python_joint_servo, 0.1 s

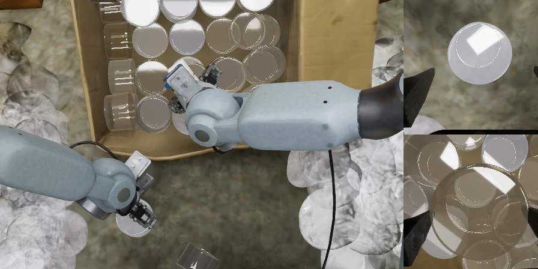R joints 16 71 -86 91 101 -23 49, 565 23 254, 61 13 -78, 57 -76 32, 92. L joints 157 59 -63 -106 -122 18 -32, 291 168 119, 1 0 -100, -59 -81 -1, 101. Camera 103 4 1195, 33 0 -94, -1 -100 0
right.servo_j([0.277, 1.240, -1.498, 1.590, 1.764, -0.402, 0.850])
right.gripper.move(0.092)
left.servo_j([2.733, 1.037, -1.095, -1.844, -2.128, 0.310, -0.556])
left.gripper.move(0.101)

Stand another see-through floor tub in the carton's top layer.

right.servo_j([0.271, 1.259, -1.506, 1.540, 1.741, -0.399, 0.813])
right.gripper.move(0.076)
left.servo_j([2.747, 1.081, -1.049, -1.805, -2.138, 0.269, -0.515])
